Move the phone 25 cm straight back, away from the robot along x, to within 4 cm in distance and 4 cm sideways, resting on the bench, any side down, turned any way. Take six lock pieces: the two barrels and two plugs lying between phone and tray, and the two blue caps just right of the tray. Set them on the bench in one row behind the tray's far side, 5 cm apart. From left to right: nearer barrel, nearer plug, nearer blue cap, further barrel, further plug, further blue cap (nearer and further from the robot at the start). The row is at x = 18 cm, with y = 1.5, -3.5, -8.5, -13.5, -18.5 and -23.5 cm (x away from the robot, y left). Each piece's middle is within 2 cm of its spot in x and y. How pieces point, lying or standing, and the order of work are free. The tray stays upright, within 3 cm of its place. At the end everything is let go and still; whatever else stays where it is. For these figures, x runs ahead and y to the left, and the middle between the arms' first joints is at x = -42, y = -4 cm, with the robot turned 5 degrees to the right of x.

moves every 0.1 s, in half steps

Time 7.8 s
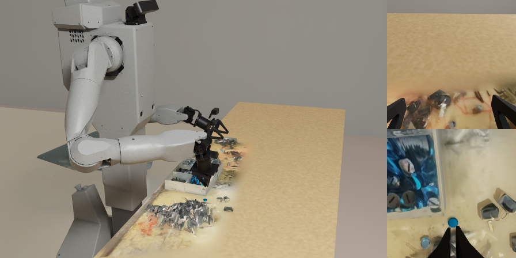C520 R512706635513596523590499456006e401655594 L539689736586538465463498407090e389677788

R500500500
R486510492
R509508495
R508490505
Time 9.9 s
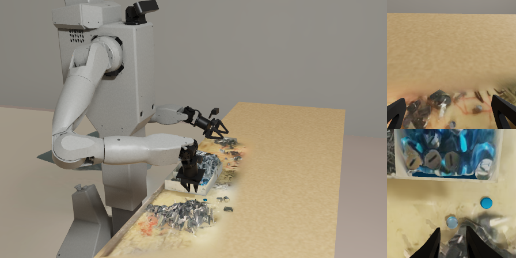C520 R497710629509596525595499468027e387650589 L539689736586538465463498407090e389677788

R497522499
R496522501
R497516503
R497510503
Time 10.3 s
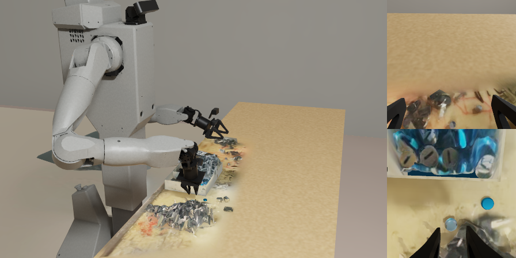C520 R497712629510596525595499468027e387650589 L539689736586538465463498407090e389677788

R496508501
R496506501
R496506501
R497506499
R498504501
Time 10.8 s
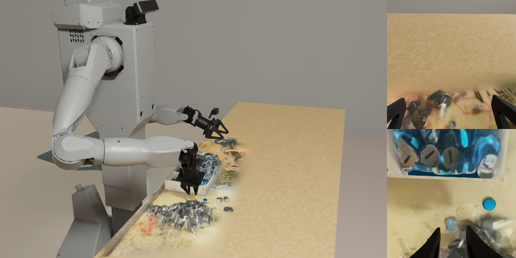C520 R497713629509596525595499468027e387651589 L539689736586538465463498407090e389677788

hold
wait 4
R500512506
R500522511
R499522513
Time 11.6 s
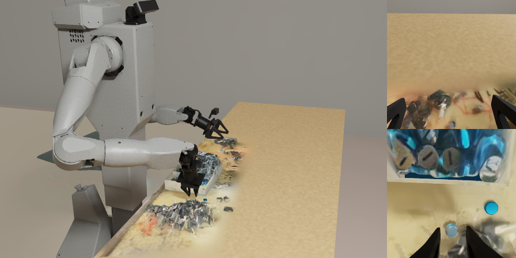C520 R497715630509596525595499468027e387652590 L539689736586538465463498407090e389677788

R499520509
R503516501
R503516497
R500516500
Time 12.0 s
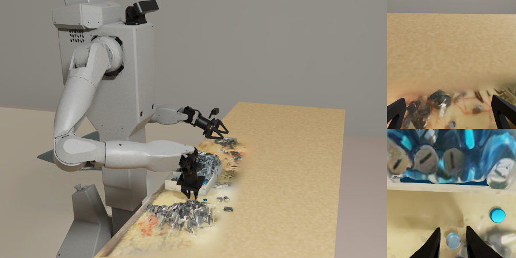C520 R497718631509596525595499468027e388653592 L539689736586538465463498407090e389677788

R498516501
R498518501
R497516497
R496512495
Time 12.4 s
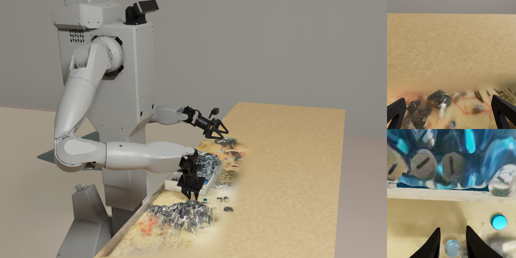C520 R497720632510596526595499469027e388654592 L539689736586538465463498407090e389677788

R496508495
R496508495
R495508493
R495508493
R495508493
R496508495
R494508496
R495502491493500503500
R493494488485500506500
R494496485481502507500
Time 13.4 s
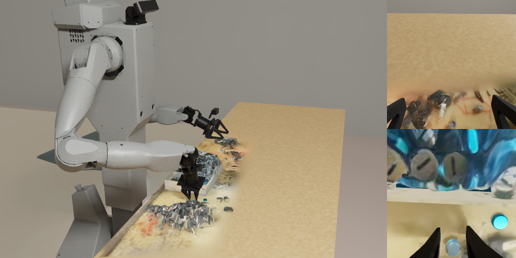C520 R497720632509597521595498469027e389654592 L539689736586538465463498407090e389677788

R495496481481502507500
R498502484488502502500
R499510485494502502500
R499508485
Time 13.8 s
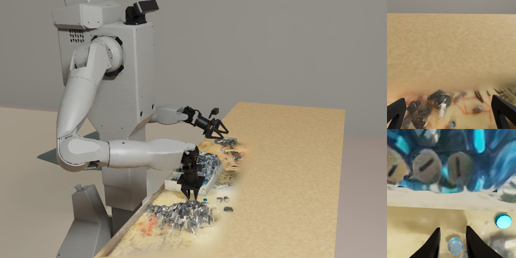C520 R496720632507599516595499470027e390653592 L539689736586538465463498407090e389677788

R499508485
R498506484
R498506484
R499506485
R499506485
R498506484
R498506484
R497500482496502501495
R498496477496502501495
R498496477
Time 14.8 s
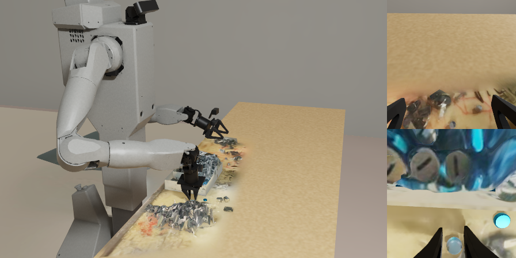C520 R497720631507599516595498470023e390653592 L539689736586538465463498407090e389677788

R497496480
R498498484
R498500484
R498500484
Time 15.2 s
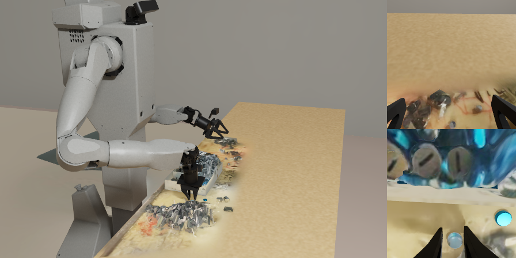C520 R496720631506599516595499470023e390653591 L539689736586538465463498407090e389677788

R497500486
R498500490
R499502492
R502502493
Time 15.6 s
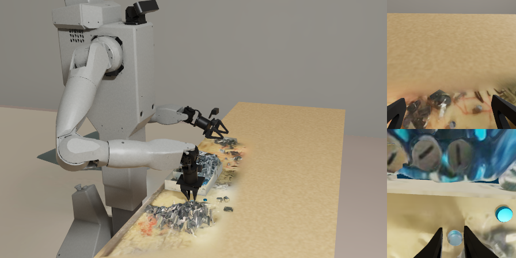C520 R496720630506599515595499469023e390652591 L539689736586538465463498407090e389677788

R502502495
R501502491
R499504485
R498506488
R496506491
R497506493
R498506494
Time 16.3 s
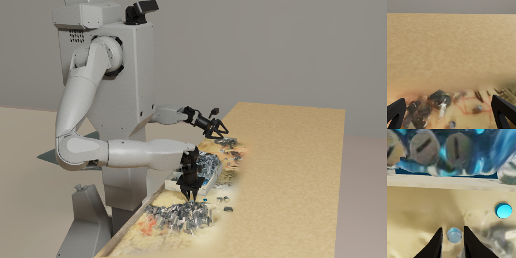C520 R496720629506599515595499469023e390652591 L539689736586538465463498407090e389677788

R498504494
R499504496
R499504496
R499504496
R499504496
R499508498
R500514500
R499512498
R502510499
R499510498
R499510498
R499510498
R499510498
R499510498
R499510498
R500510500500500500487
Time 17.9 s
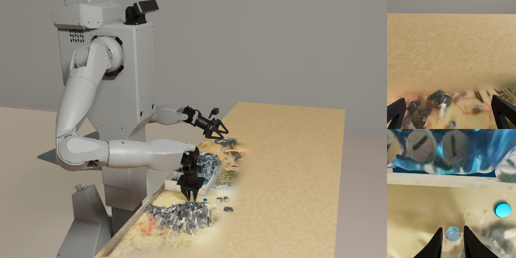C520 R496720629506599515595499469020e390652591 L539689736586538465463498407090e389677788

R499510503500500500487
R494510502500500500493
R496510501500500500494
R494510502501500502494
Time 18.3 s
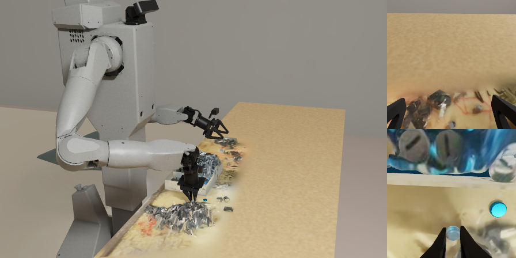C520 R497720628507599515595498469015e390652591 L539689736586538465463498407090e389677788

R493510503501500502495
R494510502
R493510503
R493510503
R493510503
R500482511
